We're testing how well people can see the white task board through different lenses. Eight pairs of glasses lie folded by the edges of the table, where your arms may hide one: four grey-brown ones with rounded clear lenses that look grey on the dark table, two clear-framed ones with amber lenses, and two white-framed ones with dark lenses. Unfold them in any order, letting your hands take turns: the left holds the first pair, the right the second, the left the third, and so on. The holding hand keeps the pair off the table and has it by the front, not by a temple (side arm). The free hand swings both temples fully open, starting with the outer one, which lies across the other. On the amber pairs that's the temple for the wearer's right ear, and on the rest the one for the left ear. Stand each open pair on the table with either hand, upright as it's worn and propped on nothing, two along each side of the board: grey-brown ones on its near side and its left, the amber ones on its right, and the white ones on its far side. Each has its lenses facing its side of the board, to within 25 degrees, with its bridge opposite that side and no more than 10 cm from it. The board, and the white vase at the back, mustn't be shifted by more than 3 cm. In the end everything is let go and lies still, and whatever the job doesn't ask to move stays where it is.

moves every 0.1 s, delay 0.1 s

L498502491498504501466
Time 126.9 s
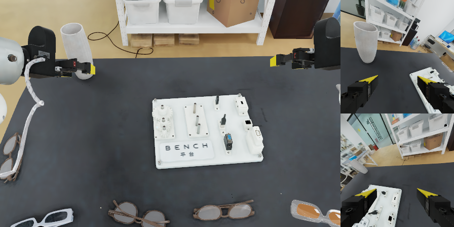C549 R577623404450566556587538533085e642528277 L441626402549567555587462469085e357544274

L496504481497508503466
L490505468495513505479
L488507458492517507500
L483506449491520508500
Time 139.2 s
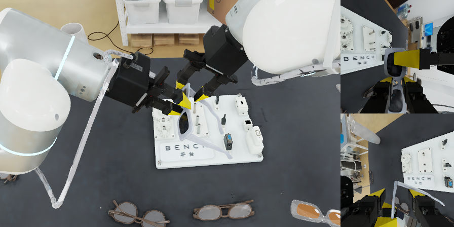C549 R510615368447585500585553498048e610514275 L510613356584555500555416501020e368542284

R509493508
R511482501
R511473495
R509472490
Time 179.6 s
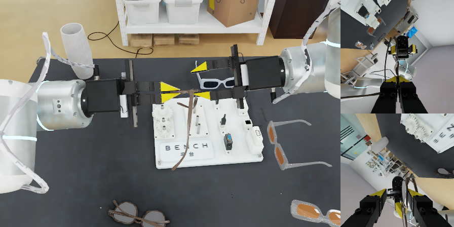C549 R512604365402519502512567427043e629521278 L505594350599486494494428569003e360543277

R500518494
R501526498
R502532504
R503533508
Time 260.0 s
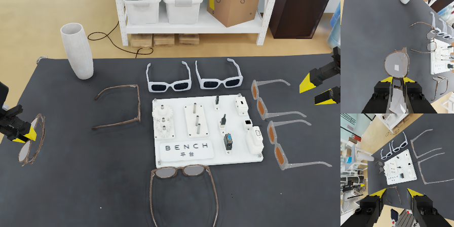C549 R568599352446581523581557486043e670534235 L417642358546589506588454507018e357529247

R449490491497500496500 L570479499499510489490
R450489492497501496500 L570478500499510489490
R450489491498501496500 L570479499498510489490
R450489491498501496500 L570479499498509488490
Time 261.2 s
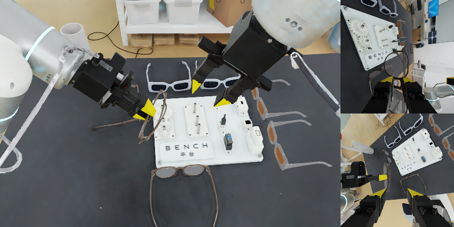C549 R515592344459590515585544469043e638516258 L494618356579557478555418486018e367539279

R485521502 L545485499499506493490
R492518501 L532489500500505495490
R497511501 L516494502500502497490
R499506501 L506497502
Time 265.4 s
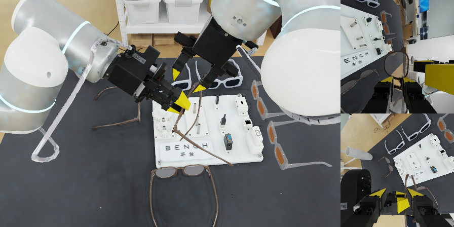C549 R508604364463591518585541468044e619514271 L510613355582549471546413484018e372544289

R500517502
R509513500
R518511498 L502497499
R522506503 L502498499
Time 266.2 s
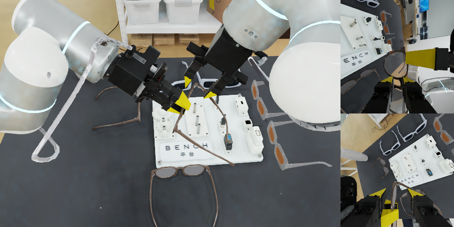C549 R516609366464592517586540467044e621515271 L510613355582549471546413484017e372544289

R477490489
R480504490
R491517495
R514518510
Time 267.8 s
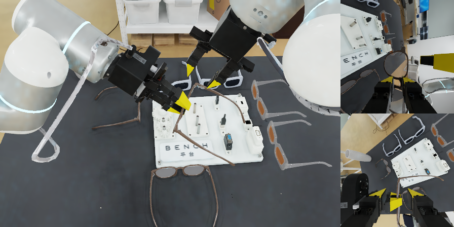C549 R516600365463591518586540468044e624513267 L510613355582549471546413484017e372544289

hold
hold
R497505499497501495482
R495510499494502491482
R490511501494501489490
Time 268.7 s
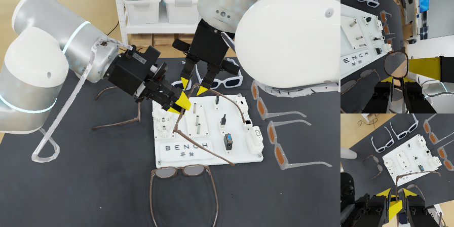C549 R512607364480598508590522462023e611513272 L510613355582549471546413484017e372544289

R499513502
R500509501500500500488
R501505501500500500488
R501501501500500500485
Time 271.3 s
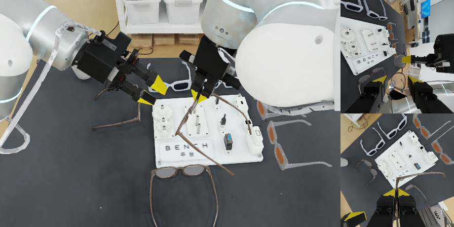C549 R518615362483598508582518446003e610512271 L492607359581555481553417485044e366537276

R551537481493528495498 L434497491507482512500
R555539480493530494498 L434496491508481512500
R555539479493530494498 L434496490508482512500
R554538479493530494498 L443496491507484510500
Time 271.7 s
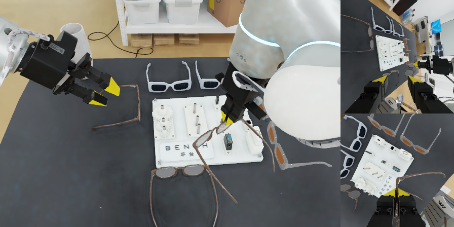C549 R537629356492600504553508415003e612510266 L467606358572569507569428492044e360529252

R555538479492530494498 L450496494506486508500
R549538481493526495498 L465498494504490506500
R543538483494523496498 L475498497503493504500
R529539488496515496498 L488499498501497502500
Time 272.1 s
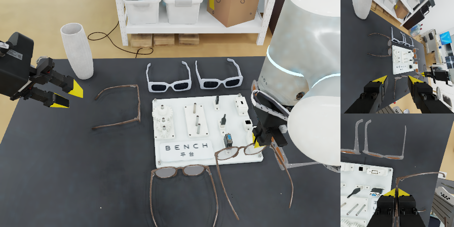C549 R555643349498600497515497401003e611508264 L450605356562575524577437499044e358526235

R518540492497508497498 L496500499
R509533494498503498498e486506518 L499500499
R506525495e491506515
R502516497
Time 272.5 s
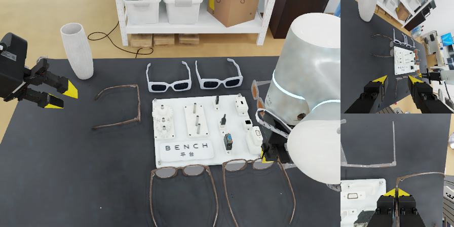C549 R561655347500600495504495400003e606510269 L448605356560576525578437500044e358526233

R500512497
R500508498
R500504498
R500502499
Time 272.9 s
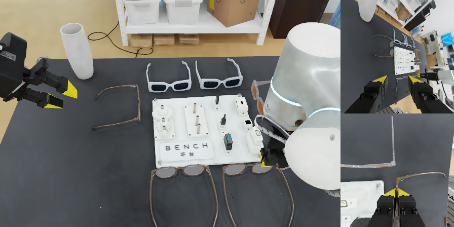C549 R561659346500600494504494400003e604511271 L448605356560576525578438501044e358526232

hold
hold
R500501499500500500518
R500501499500500500518
R500501499500500500513
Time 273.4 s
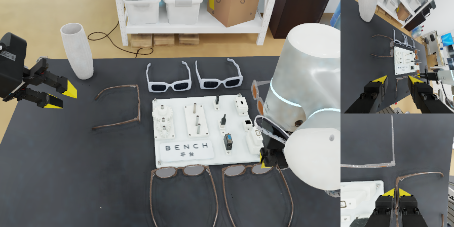C549 R561659346500600494505494400013e604511272 L448605356560576525578438501044e358526232

hold
hold
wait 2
R500487501
R500475502
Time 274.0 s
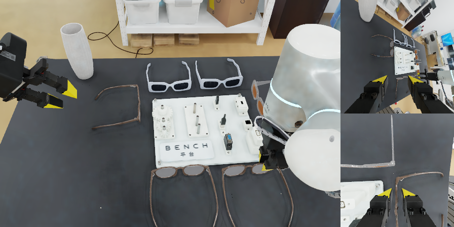C549 R562659345501600493505493400020e605511271 L448605356560576525578438501044e358526232

R507467508502496502524
R516467510503492503524
R538479510503486505514
R553490510503479507500
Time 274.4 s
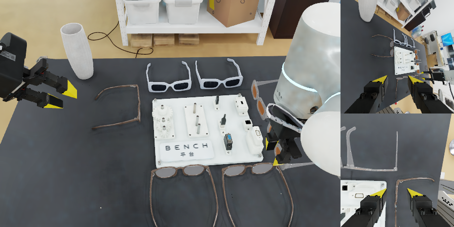C549 R567648348501600496516496401043e615510265 L448605356560576525578438501044e358526232

R565498508502478508500
R569499508502478508500
R569499509503479509500
R568498510503479509500
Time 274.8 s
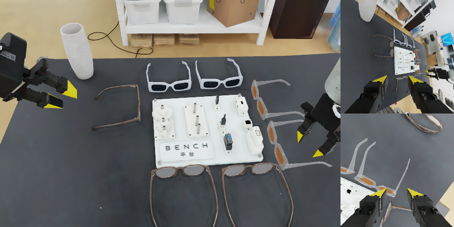C549 R590646352494600499553503415044e641516258 L448605356560576525578438501044e358526232

R568499509503479509500e560534473
R567497512504478509500
R568496513504478508500
R568495515504478508500
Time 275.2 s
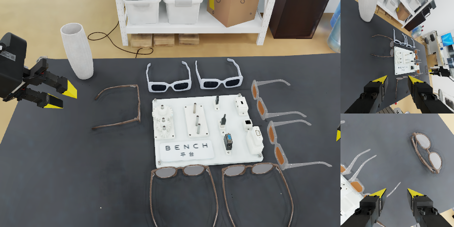C549 R619646355483599499583514446044e663528248 L448605356560576525578438501044e358526232

R568495515504479508500
R570495515504479507500
R558506513503483506500
R547516512503487504500
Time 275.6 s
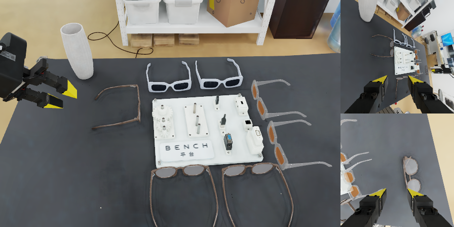C549 R639645359473596497594525476044e667531247 L448605356560576525578438501044e358526232

R528522505500493499500e467483533
R514524502e480494525
R501515500
R500507498
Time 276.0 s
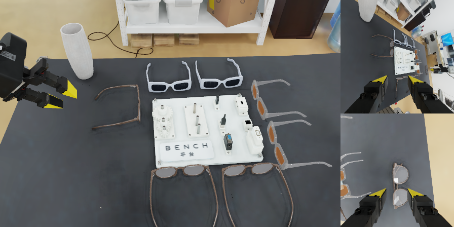C549 R648652361472596496595527485044e657526257 L448605356560576525578438501044e358526232

hold
hold
hold
R499510500501500499500
R497521499501499497500
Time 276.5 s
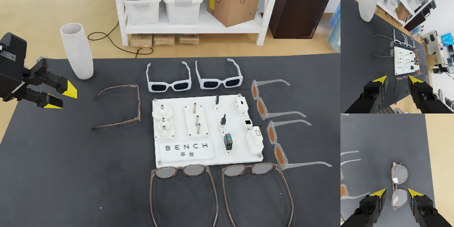C549 R648654361473596496595527485044e655525259 L448605356560576525578438501044e358526232

R495526494499499497500
R495525493498499497500
R496519496
R496516497
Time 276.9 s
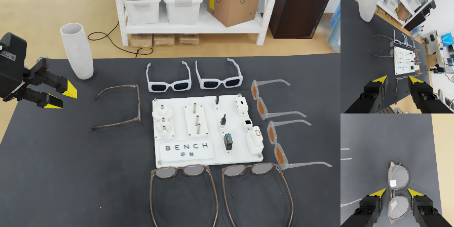C549 R647662361476597497596523486044e651525264 L448605356560576525578438501044e358526232

R497512498
R498511498
R499507499500500500460
R499503499500500500460
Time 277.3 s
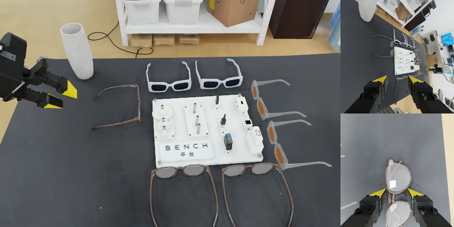C549 R646666360477597496596523486037e649525268 L448605356560576525578438501044e358526232

R499500499500500500470
R500500499500500500484
R500500500500500500484
R500500500500500500484
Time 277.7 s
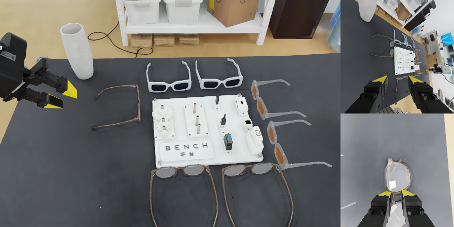C549 R646667360477597496596523486017e649525267 L448605356560576525578438501044e358526233

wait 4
R500487500 L506499501
R500474500 L511498502499501499500
R492463503 L520496503499502498500
R484459503502500502490 L524495506498502497500
R463462501502499505490 L531494506498503497500
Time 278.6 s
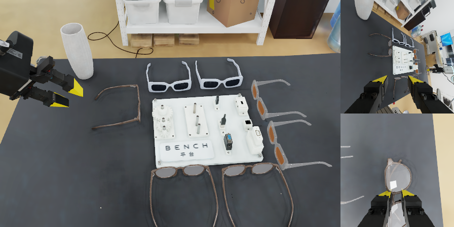C549 R645657359478597495597521485017e652524261 L452604357562575523577436501044e358526236

R447467500503498506490 L536493507498504496500
R436473498503496506490 L540492507498505496500
R430476497502496507490 L541493507497504496500
R430477497502497507490 L541492508497504495500
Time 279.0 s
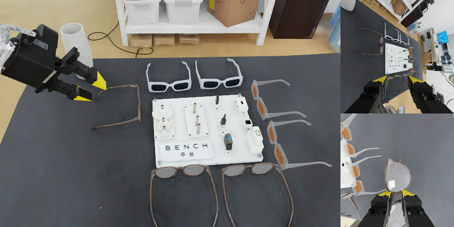C549 R622645359469595497594530487017e657524252 L467601359567572517573432501044e360527247

R431477498502496505490e489492500 L541492508497504495500
R431477497502496505490 L541493508497504496500
R431478497502496505490 L542493507498505496500
R432479496502496505490 L542492507498505495500
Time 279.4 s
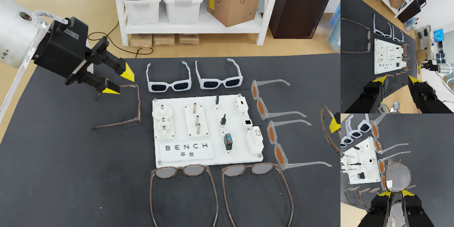C549 R600637358462592498592538490017e653521252 L480599362572569512569428501044e363528257

R432478496502496504490 L542492507497504495500
R432478496502496504490 L542493507497504496500
R431478497503496504490 L542494507497504496500
R432478498503497504490 L539498506498503496500
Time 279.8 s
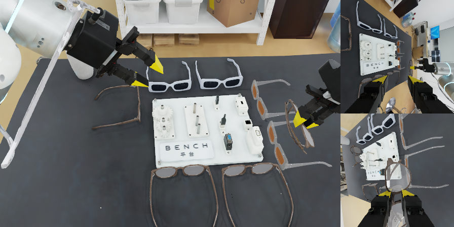C549 R574630357455589499589545493017e643516255 L495596364576565505565424500044e367531269

R432478497502497504490 L537502505498503497500
R432478497502496505490 L534507502498502498500
R431478498502496505490 L531509502499502498500
R435480498502497504490 L526511500
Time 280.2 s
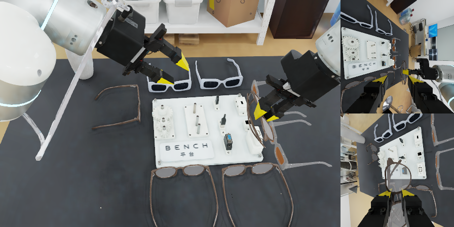C549 R545620356447585499585553497017e630512259 L509598366578562502562421500044e373534280

R439481498502497504490 L522511500
R454486498502497503490 L516509500
R468490499502498502490 L513507500
R484495500 L507503500
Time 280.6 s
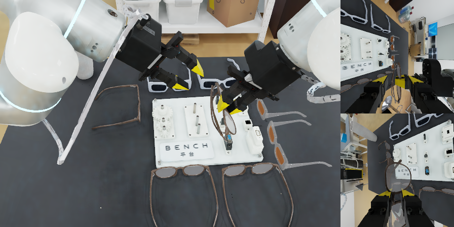C549 R528615355444583500583556500017e622510261 L515601366579562501562421500044e376536285

R494499499 L504501500
hold
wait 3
L516498503501498499500
L531497505501496498500
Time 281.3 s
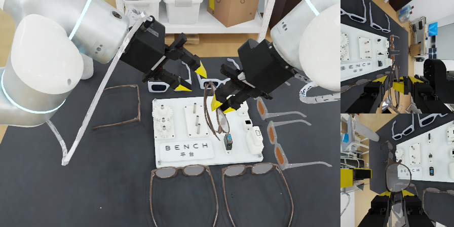C549 R525614355443582500582557501017e620510262 L517601367579561502561421501044e377537286

L534504499
L527510496
L515512499
L509511500
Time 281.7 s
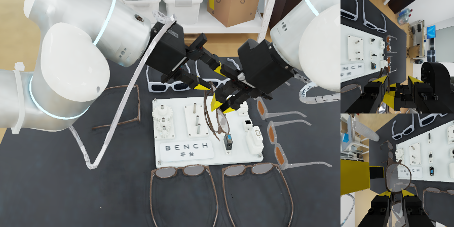C549 R525614355443582500582557501017e620510262 L527603367580560504560420501044e383539292

L500511501
R498497500 L493511502
R498497501 L488514506
L486515510
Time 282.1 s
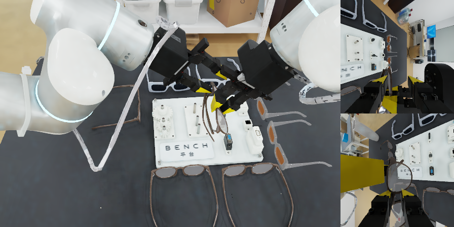C549 R525614355443582500582557501016e620510262 L527606368580560504560420501044e384541294

L486515517
L487515521
L485499513
L483484503
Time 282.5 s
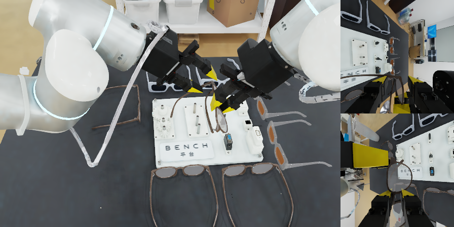C549 R525614355443582500582557501016e620510262 L523610373580560503560420501044e382543294

L478478486
L477480471
L488488448
L498493435
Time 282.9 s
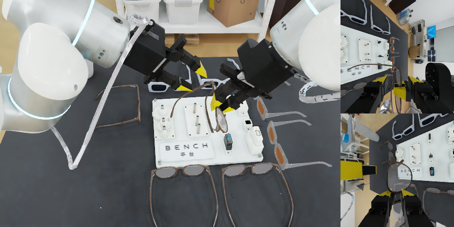C549 R525614355443582500582557501016e620510262 L516603366580560505560420501044e376538287

L507497437
L509497449
L505497473
L502499488
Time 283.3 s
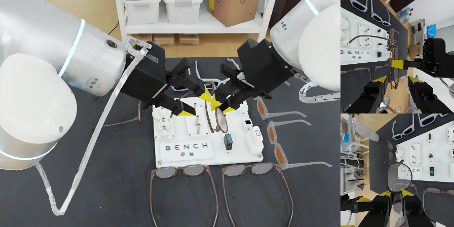C549 R525614355443582500582557501016e620510262 L518601345580560504560420501044e372534279

hold
hold
hold
L510497507498503490500
L520495513496506479500
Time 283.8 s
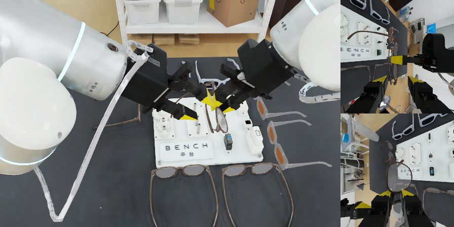C549 R525614355443582500582557501016e620510262 L518601346581558503558419500044e372535280

L523505507495504484500
L522511499496501494500
L518509495
L512510496
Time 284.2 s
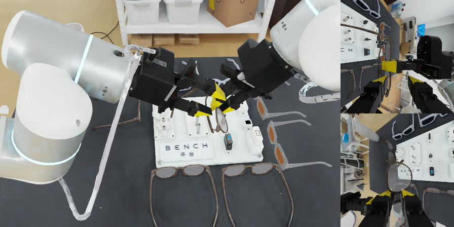C549 R525614355443582500582557501016e620510262 L526602348589545498545411502044e370548291

L501510499
L493510498
L487512491
L485513483
